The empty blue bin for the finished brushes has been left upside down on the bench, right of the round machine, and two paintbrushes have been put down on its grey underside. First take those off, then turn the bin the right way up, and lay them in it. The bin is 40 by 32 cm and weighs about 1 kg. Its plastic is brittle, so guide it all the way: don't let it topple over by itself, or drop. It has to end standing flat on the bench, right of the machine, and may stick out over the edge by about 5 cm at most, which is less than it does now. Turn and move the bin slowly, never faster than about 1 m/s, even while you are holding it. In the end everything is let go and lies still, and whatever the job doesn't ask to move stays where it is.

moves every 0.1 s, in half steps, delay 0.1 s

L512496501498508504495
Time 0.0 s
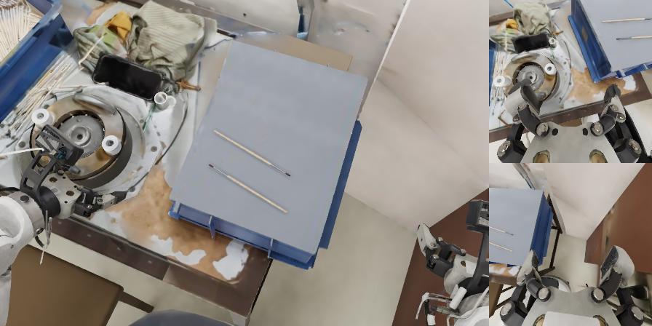C568 R582677296520557579597501475121e590683183 L436705332550557566580499440120e397693217

L524494504499514508495
L541488509499524514487
L551486509497530518489
L555482512499534518484
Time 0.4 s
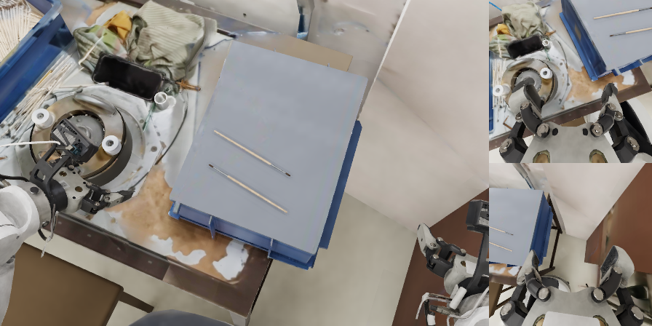C568 R582677296520557579597501475120e590683183 L442704333553562558572504431110e393693225

L555482512499534518489
L553484512499532520484e445464602
L553482512499532520489e441450606
L551488511497534520484
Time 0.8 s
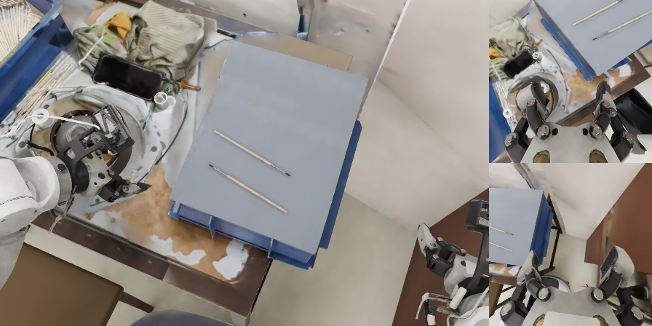C568 R582677296520557579597501475120e590683183 L454701335556572542550512414089e384687246

L551488513497532520489
L553488514497532520485e483440609
L555486514499532518490e487430609
L549492515499532520486
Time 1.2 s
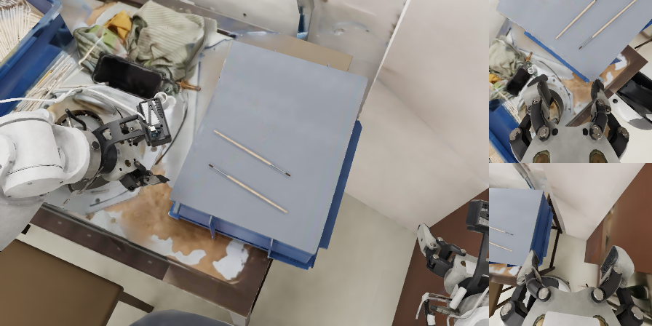C568 R582677296520557579597501475120e590683183 L465699336554580527526514405070e381678267

L553494512497532520490
L557494516497532520487e546460589
L561494516499532518491e550456583
L555500516499532520488
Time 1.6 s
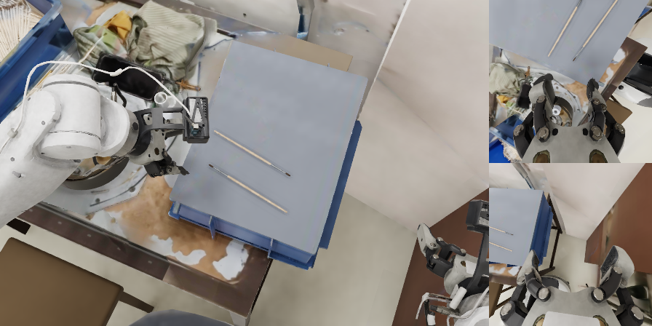C568 R582677296520557579597501475120e590683183 L474699338547587514504514401057e387670282

L559502514497532518492
L563506514497532518490
L559512518499532520494
L561518516499532520492
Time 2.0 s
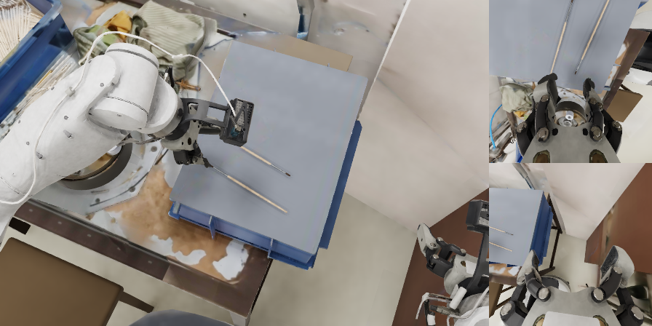C568 R582677296520557579597501475120e590683183 L488701340536593501475511404043e403661297

L563520516497530520495
L561522516497530520493
L553522516499526518495
L537516512501518512500
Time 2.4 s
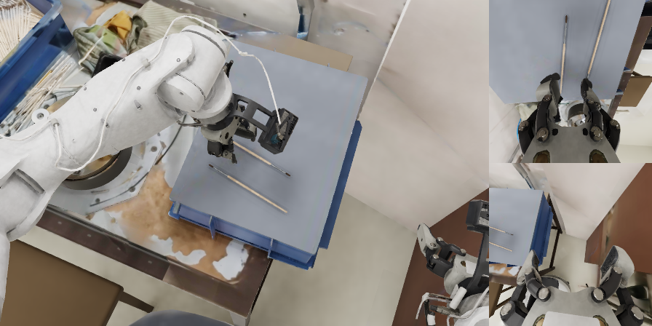C568 R582677296520557579597501475120e590683183 L499706342524597493456505410036e417651305

L515518513503510510500
L499522518505506512500
L501524514503506510500e548420503
L503518512502506506500e548430499
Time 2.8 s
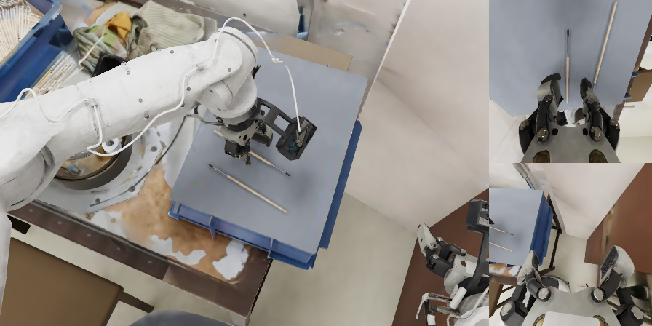C568 R582677296520557579597501475120e590683183 L505710342519598490449501414034e426634309

L495514516505504508500
L497512512504502506500
L500510506502504504500
L504510504e536470492
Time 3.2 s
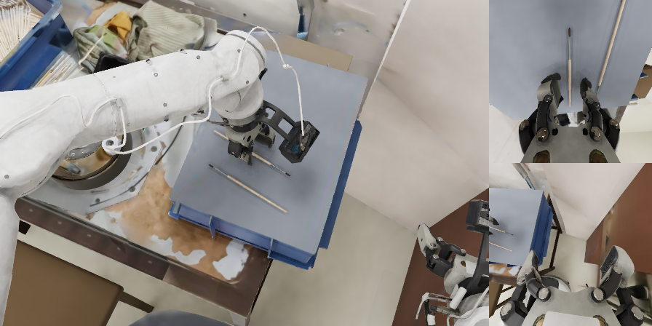C568 R582677296520557579597501475120e590683183 L506714343517598490446500416034e434624308

L501510508502502504500
L501508510502502504500
L502504504e526484492
L498500504e516486495
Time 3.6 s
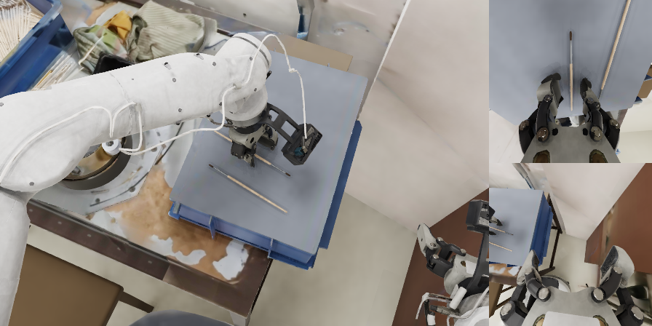C568 R582677296520557579597501475120e590683183 L507716343515598490444500417034e439621307

L496498506
L500498504
hold
hold
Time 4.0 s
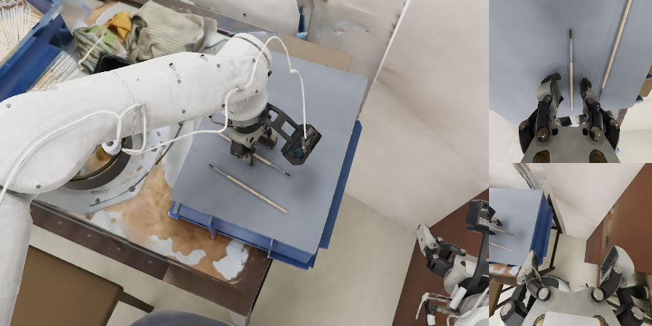C568 R582677296520557579597501475120e590683183 L506716344514598490445500417034e441620307

L500504500
L500506500
L498510500
L498512500
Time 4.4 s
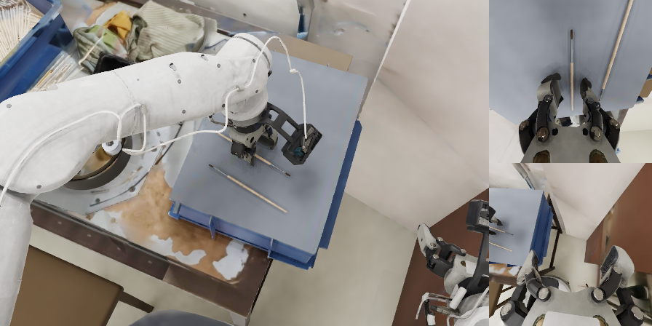C568 R582677296520557579597501475120e590683183 L506716344515598491445500417034e441620306

L500512500
L500512500e514498497
L500512500e514496497
L500500500500500500500
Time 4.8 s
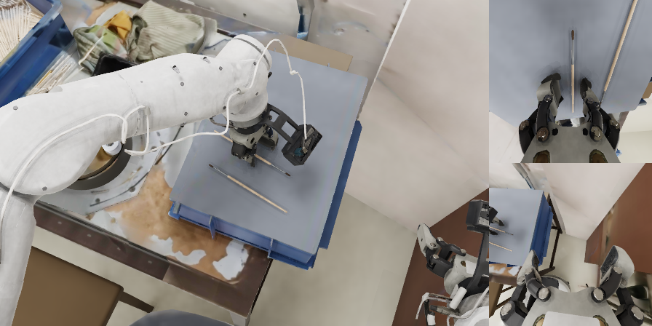C568 R582677296520557579597501475120e590683183 L507717344515598490445501417034e442620306

L500500500
hold
hold
L500504500
L500504500
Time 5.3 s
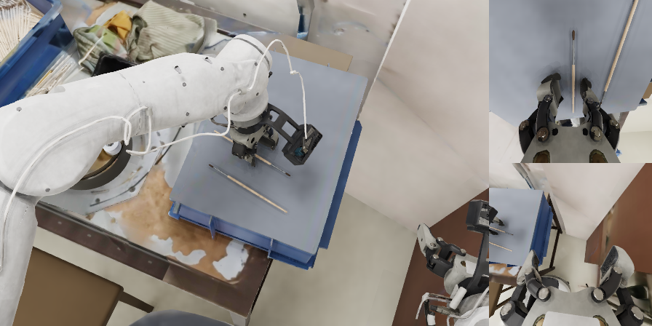C568 R582677296520557579597501475120e590683183 L507717345516598490445501417034e442620306

L498504498500500500466
L498504498500500500466
L498504500500500500480
hold
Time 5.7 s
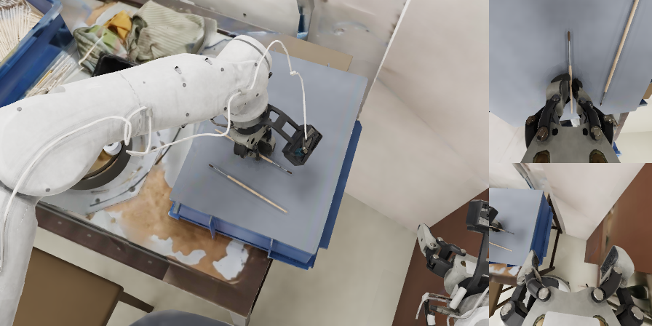C568 R582677296520557579597501475120e590683183 L507717344516598490445501417003e442620306

hold
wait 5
L495478492
L493456484
L488468465500502502498
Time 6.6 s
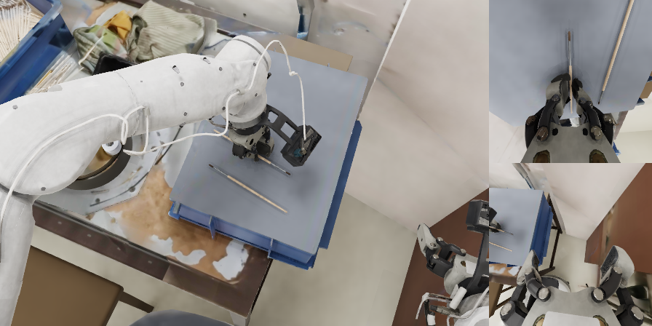C568 R582677296520557579597501475120e590683183 L506714343515598490445500416003e440617306

L481492451
L478508445
L485502463
L493508480
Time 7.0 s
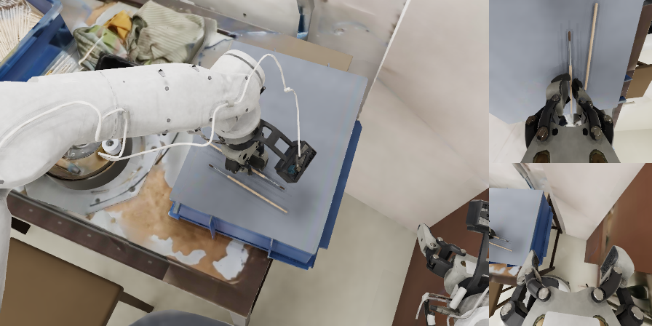C568 R582677296520557579597501475120e590683183 L503714335514598490444500417003e436612306

L500514496
L500514500
L500510500
L502504500
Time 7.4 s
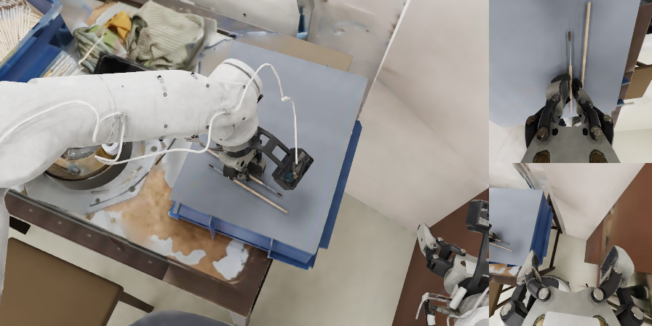C568 R582677296520557579597501475120e590683183 L502717333514598490444500417003e435612306

hold
L502500502502500500514
L502500502502500500508e508492497
hold
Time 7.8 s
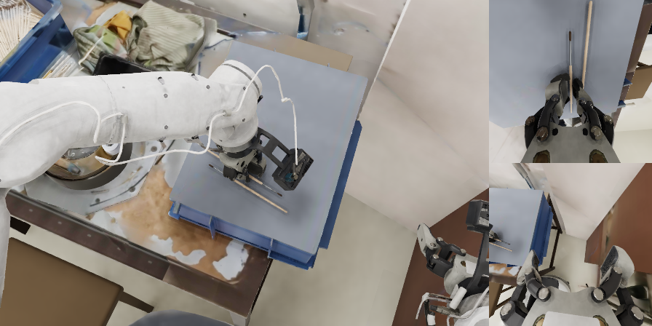C568 R582677296520557579597501475120e590683183 L502717334514598490444500417008e435613306

hold
hold
hold
L500492498498500500514
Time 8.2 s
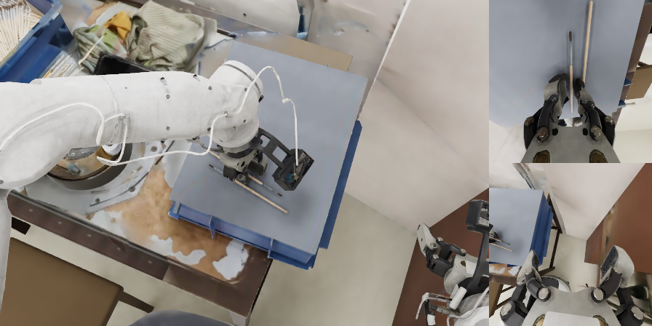C568 R582677296520557579597501475120e590683183 L502717334514599491444500417011e436612306

L500486498498500500514
L498486498502500500531
L496490494502500500524
L496494494500500500514
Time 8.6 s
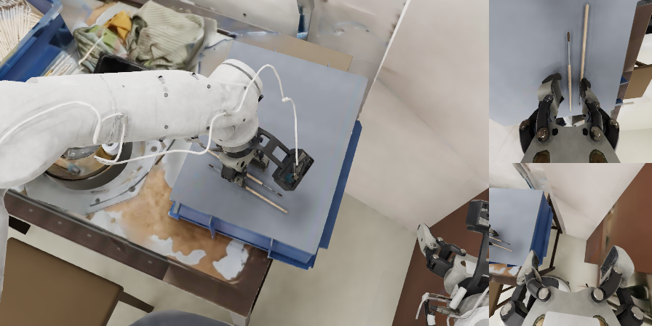C568 R582677296520557579597501475120e590683183 L502716332514599490444500417044e436611306

L498500498
L496504496
L496504494
L496502498
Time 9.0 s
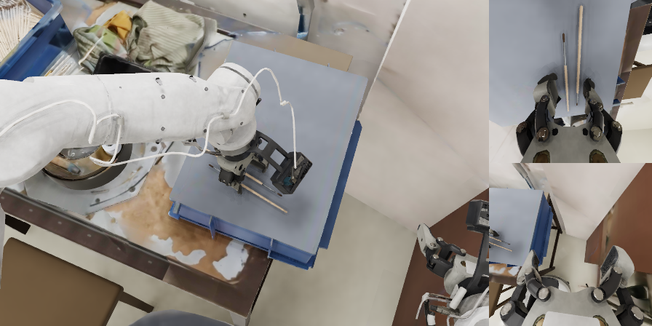C568 R582677296520557579597501475120e590683183 L501716331514599490444499417045e435610305

hold
L500498504
L500498504
L500498504
L500498504
hold
Le506492498
L500502500
L500506500
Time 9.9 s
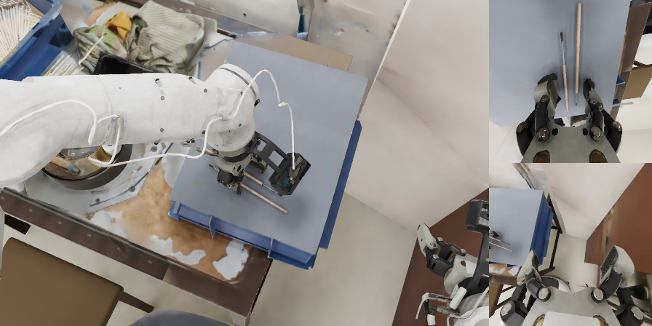C568 R582677296520557579597501475120e590683183 L501716331514599491444500417045e435610305

L500506498
L500508496
L500506498500500500460
L500504496500500500460
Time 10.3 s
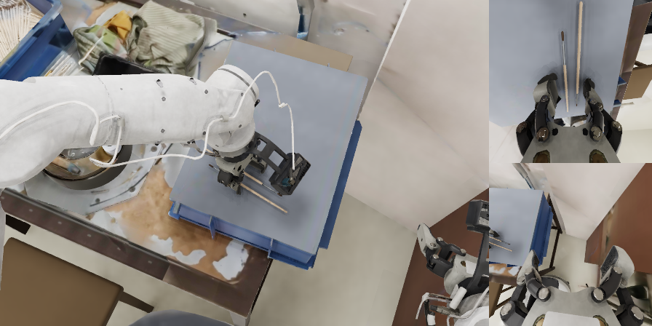C568 R582677296520557579597501475120e590683183 L501717331514599491444500417039e435610305

L500502496498500500468
L500502496498500500488
L500502498500500500495
L500502498500500500495
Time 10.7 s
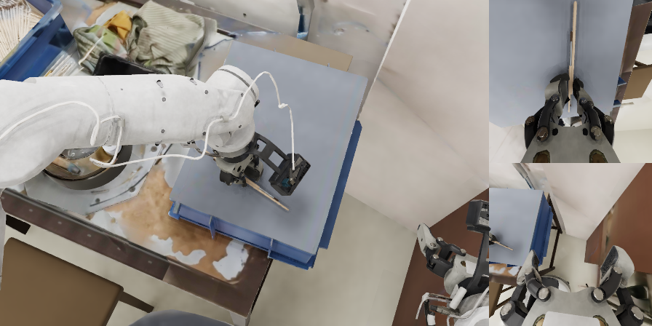C568 R582677296520557579597501475120e590683183 L501717331514599491444500417007e435610305

L500502498498500500495
hold
hold
hold
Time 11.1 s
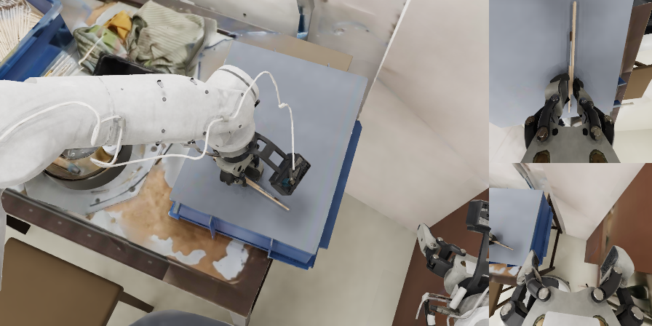C568 R582677296520557579597501475120e590683182 L501717331514599490444500417007e434608305

hold
R494510498504496494500 L486478495
R488520497505490488500 L473456492
R481532491505488484490 L456450495
R483532491507488482490e499488448 L443456492
R479536491507488482494e499484448 L433462490502498500495
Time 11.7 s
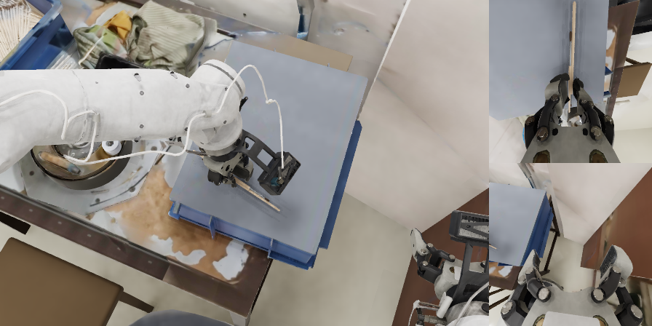C568 R579681296520550584598491482112e589682176 L492710328514598489444499417007e427604304

R485528493503492488500 L462474497
R483528491501490490494 L458488495
R484526493505488486494 L441494490502498500495
R481534491505488484500 L429496487
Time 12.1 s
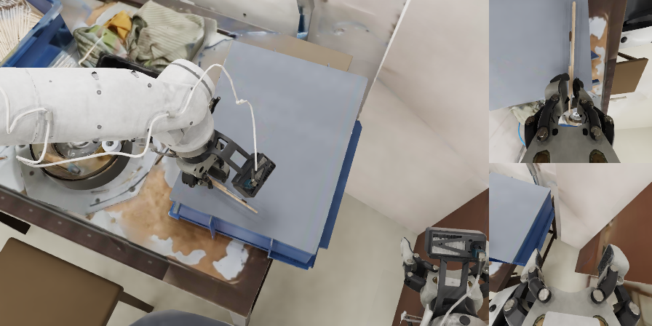C568 R576685295519544588598481489106e588680169 L481707326514598490446499416007e416600302

R485526493503492490500 L453496491
R484528493503492490494 L453496491500496500495
R484528493507490484494 L439494490
R479538491505488482500 L427496489502496500495
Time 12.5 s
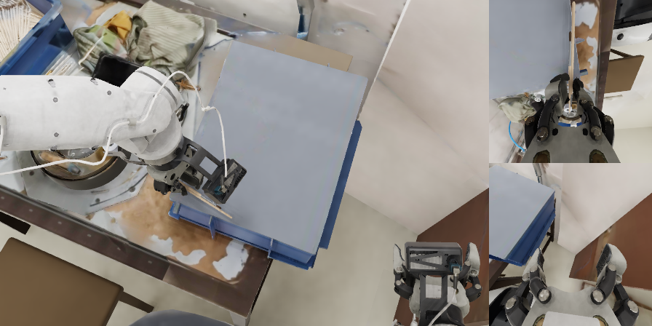C568 R573690294517537591596471494101e588678163 L470707324514599490447499415007e405599299

R485530493501492490500 L453496491
R485528493501490490494 L453496493
R485528493507488484494 L439498492502498500495
R481538491505488482500 L429500489500494500495
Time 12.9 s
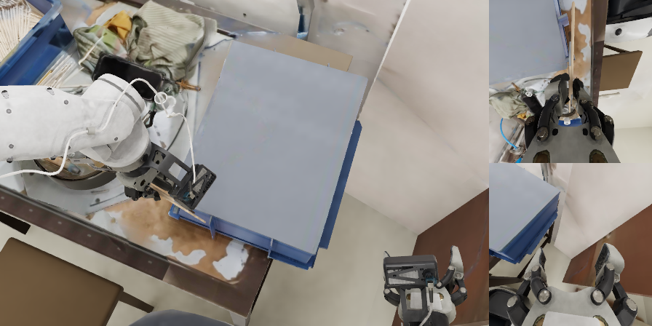C568 R570693293514532594593463499097e588676160 L460707321514599491448500414007e395600295

R485532493501492490500 L453498493
R485526493503492490494 L454502497
R485528493507490484494 L440506496502498498495
R481538491505488484500 L429510493500494498495
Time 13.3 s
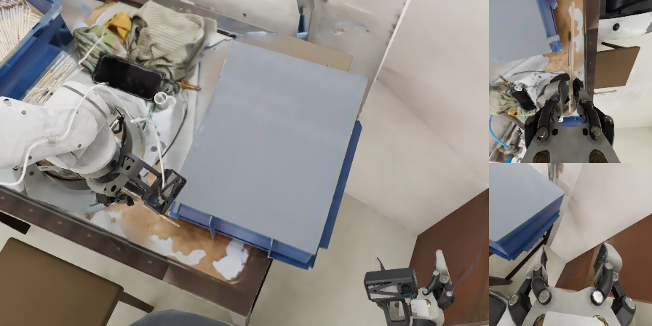C568 R567699292510525596588452503090e588675158 L446709319514599491450499413007e383603288

R488528495501492490500 L456504497
R488526495503492488494 L456510503502496500495
R484526495507488484494 L442516504e462520466
R481536491505488484500 L432522501500494500495e457526461
